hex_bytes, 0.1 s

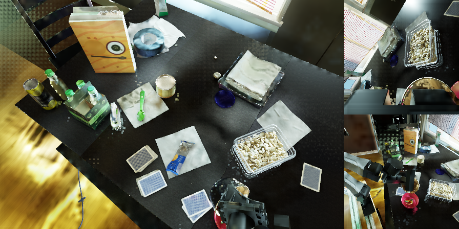R 143 604 114, 38 43 82, 32 77 -55, 4. Camera 805, -1 87 49, 100 1 0

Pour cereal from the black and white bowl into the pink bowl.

80F8287EC8407F784FFFF
